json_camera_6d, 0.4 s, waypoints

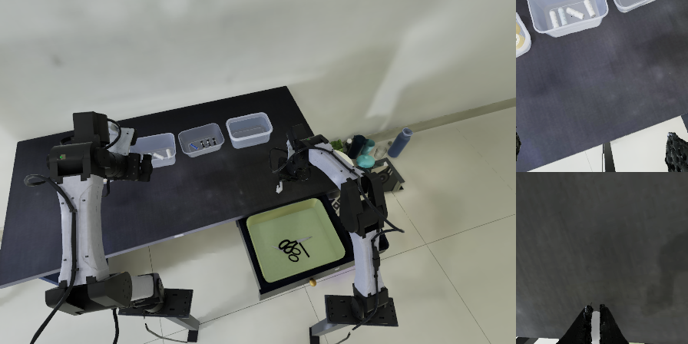R 88 24 1059, -38 42 82, 92 23 30, 8. L -334 -11 767, 0 5 100, 100 6 0, 94. Camera 960, 2 -55 -84
{"right": {"position": [0.088, 0.024, 1.059], "rotation": [0.064, -0.876, 0.479, 0.925, 0.232, 0.301], "gripper": 0.008}, "left": {"position": [-0.334, -0.011, 0.767], "rotation": [0.063, -0.997, 0.046, 0.998, 0.063, 0.002], "gripper": 0.094}}

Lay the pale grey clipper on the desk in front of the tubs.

{"right": {"position": [0.070, 0.038, 1.096], "rotation": [-0.292, -0.838, 0.462, 0.812, 0.038, 0.583], "gripper": 0.002}, "left": {"position": [-0.334, -0.011, 0.767], "rotation": [0.063, -0.997, 0.046, 0.998, 0.063, 0.002], "gripper": 0.094}}
